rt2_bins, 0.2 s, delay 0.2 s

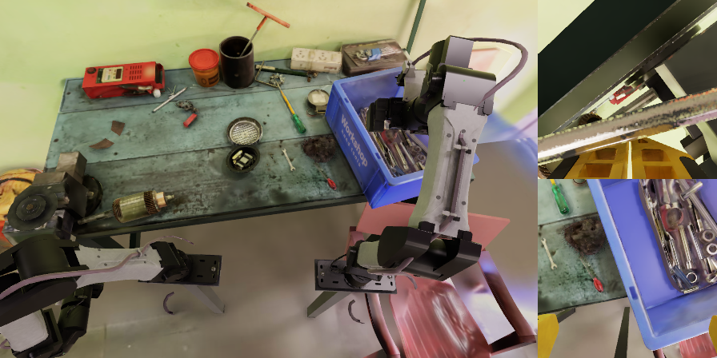R 268 -272 306, 47 0 -88, -1 -100 -1, 94. L 4 473 38, 90 31 -31, -6 79 61, 0. Camera -189 2 846, 49 1 -87, 4 -100 1

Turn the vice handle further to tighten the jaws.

0 128 128 128 128 128 128 0 116 126 129 128 127 129 255
